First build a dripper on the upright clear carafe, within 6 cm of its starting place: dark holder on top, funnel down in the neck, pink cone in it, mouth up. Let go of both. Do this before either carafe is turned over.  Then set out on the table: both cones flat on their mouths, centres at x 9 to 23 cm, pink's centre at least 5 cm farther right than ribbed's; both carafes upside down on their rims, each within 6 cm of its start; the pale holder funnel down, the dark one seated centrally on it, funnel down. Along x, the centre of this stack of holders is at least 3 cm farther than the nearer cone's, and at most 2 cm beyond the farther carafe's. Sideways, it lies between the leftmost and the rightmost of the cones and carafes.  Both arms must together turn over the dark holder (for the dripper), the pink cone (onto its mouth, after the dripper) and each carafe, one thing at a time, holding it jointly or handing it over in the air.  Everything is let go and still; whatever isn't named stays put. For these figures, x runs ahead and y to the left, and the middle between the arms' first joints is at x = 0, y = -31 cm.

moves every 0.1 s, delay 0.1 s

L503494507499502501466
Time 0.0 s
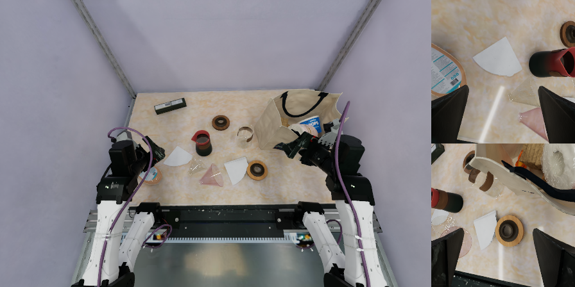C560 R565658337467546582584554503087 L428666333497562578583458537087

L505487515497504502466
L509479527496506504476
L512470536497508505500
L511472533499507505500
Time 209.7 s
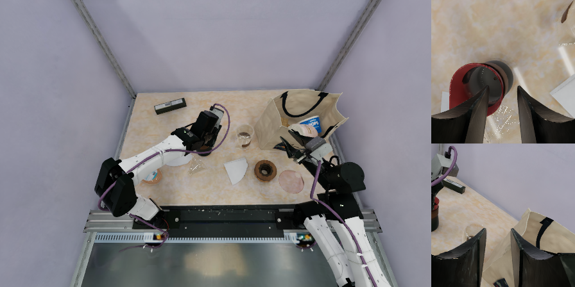C560 R551631338439485578577464553030 L485678364520572566590513459034

L498519502
L498518503
L497515502
L497512502
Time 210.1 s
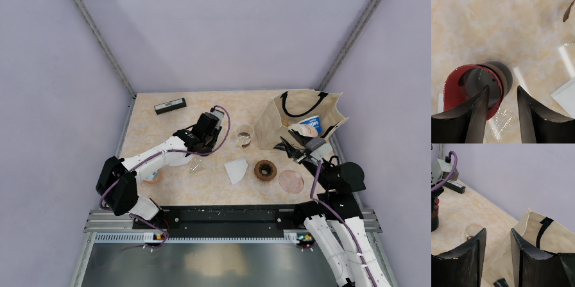C560 R551631338439485578577464553030 L485681365520572566590513459034

L497510501
L497509501
L497510501
L497509500
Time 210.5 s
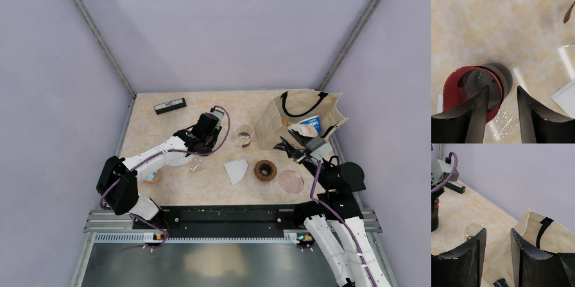C560 R551631338439485578577464553030 L485682365520572566590513459034

L497508500
L498507499
L498507499
L498507499
L498507499
L498507499
L498506500
L499504500
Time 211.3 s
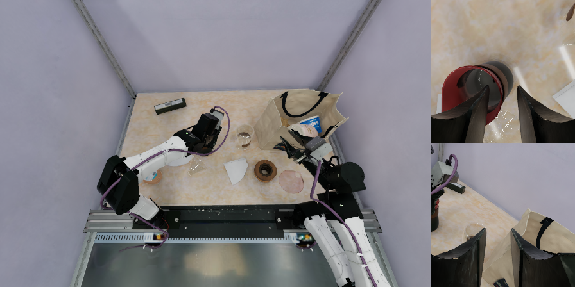C560 R551631338439485578577464553030 L484683365519573566590513459034

hold
hold
hold
R498503501498499501540 L500500499500500500465
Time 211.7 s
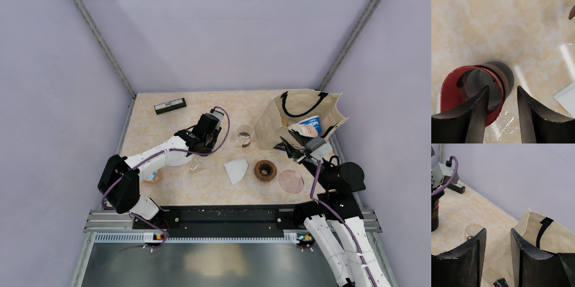C560 R551631338439485578577464553030 L484684365518573565590513460034

R495505502497498502540 L500500499500500500465
R491508503495497503540 L500500499500500500478
R488512505493495505519 L500501499500500500495
R486515507491495507514 L500500499500500500495
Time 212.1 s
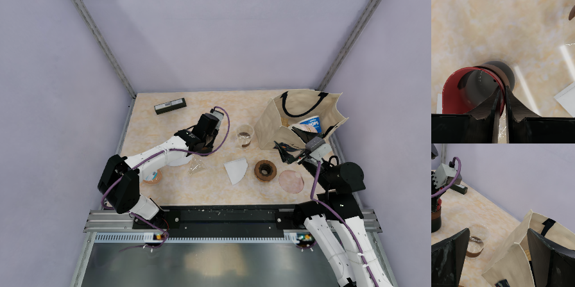C560 R549631337436485576575465557082 L484684365518573566590513460005

R486518508490495508505 L500501499500500500495
R484521508489495508500
R483525507488495508500
R483527508487496509500 L500495499
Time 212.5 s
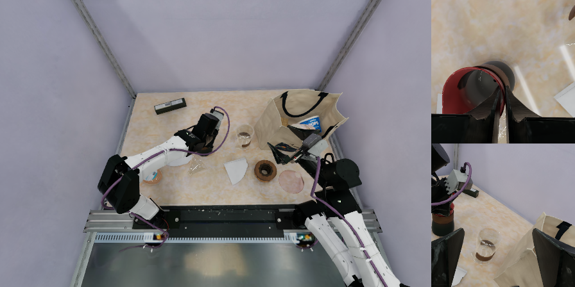C560 R545632338433485573573472562086 L484684366518573566590513460005

R484528508486496509500 L500490499
R485527507487496509500 L500480499
R485525507487497510500 L500471499
R484524505488497510500 L500459499500499498495
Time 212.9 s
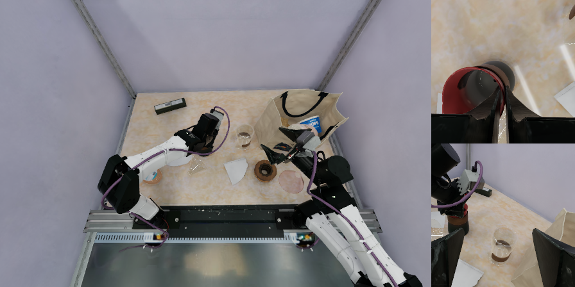C560 R540636339430487570571484568086 L484684365518574565590514459005

R483523504488497510500 L504447503503498494495
R485522504488497511500 L506447503504496487495
R487521503488498511500 L506450502505494482495
R487519502489498511500 L506454500505493477495
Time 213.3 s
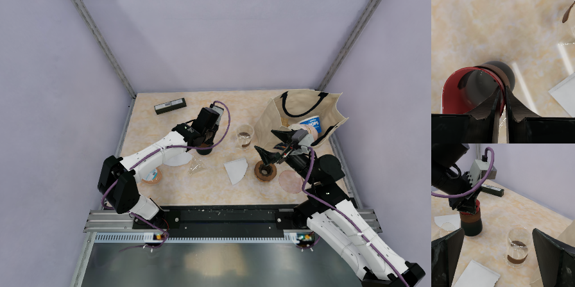C560 R534640339428487568569498573086 L485676365519575563592509462005

R487518501489498512500 L507452500506492473495
R487516501490498512500 L509451500507492470495
R488517501490499512500 L510454500508492469495
R489515500490499512500 L511455501508492468495
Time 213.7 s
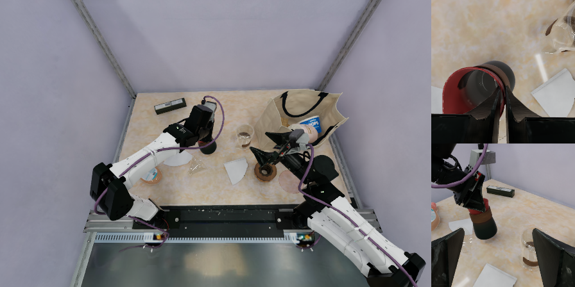C560 R530641338427485567566508575086 L485671363527571566595492469005

R490514500491500512500 L513454502508493467495
R492512500491500513500 L514451502508494466495
R493512500491500513500 L515448502509494465495
R493511499491500513500 L516446501510495464495
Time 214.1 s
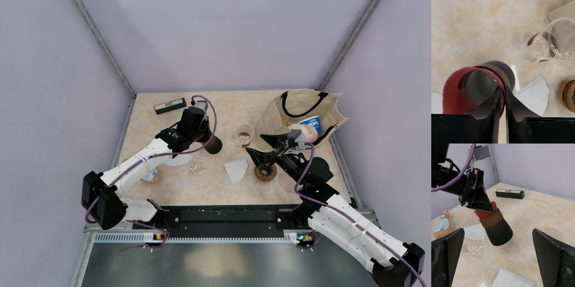C560 R526642337427481566563520575086 L486667362537563569593470478005

R493510499491500513500 L517444501510496464495
R493510499492499513500 L517443500511497463495
R494511499492500513500 L518441500511498463495
R494511499492500512500 L518440498512499463495
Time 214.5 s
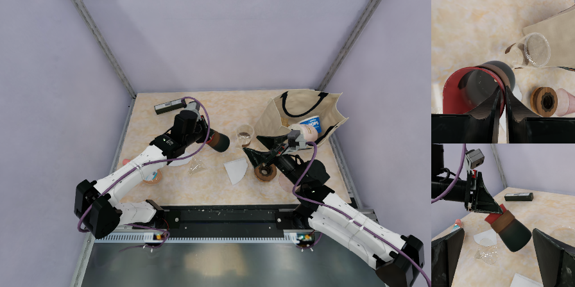C560 R524641336429477566559532574086 L489663360547552572584448483005

R494510498492499513500 L519437497513500462495
R494508499492499513500 L519436497513500462495
R495509500492499513500 L518434496513500461495
R494509499492499513500 L517432496513501461495
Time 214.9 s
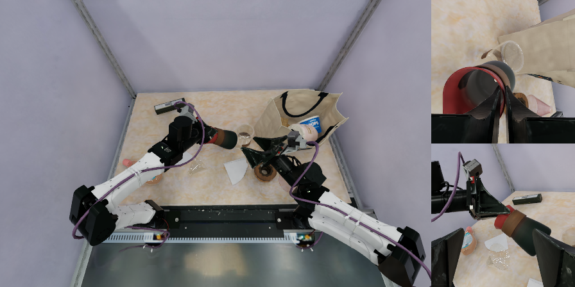C560 R521641336431472567554542573086 L493659359555537575569429485005

R494508499492498513500 L514430496512501461495
R494507500493498513500 L511429497512500460495
R494507502493498513500 L509427497511500460495
R493505503494499513500 L506427497511500460495
